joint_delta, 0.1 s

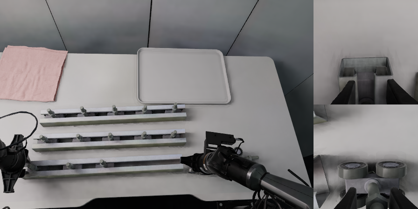R joints 42 81 -28 -14 38 61, 170 -200 67, 16 -4 -99, -15 -99 1, 30. L joints 20 85 -27 -1 38 -71, 173 369 54, 0 0 -100, 100 3 0, 29. Camera 28 22 843, 42 -9 -90, -3 -100 9

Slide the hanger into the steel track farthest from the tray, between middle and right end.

R500518517493468505470 L502518502495497504501
